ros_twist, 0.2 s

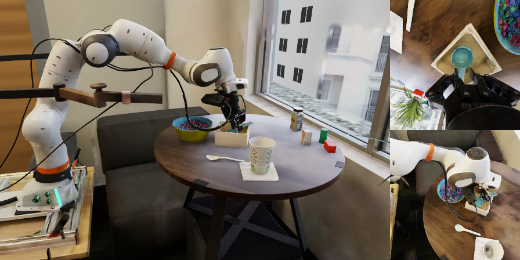R 741 -2 56, 27 -7 -96, -29 95 -15, 36. Camera 272 -1163 548, 22 90 -38, 97 -24 0

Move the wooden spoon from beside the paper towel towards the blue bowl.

twist: {linear: {x: -0.021, y: -0.001, z: 0.068}, angular: {x: 0.00, y: 0.03, z: -0.11}}
gripper: {position: 0.036}
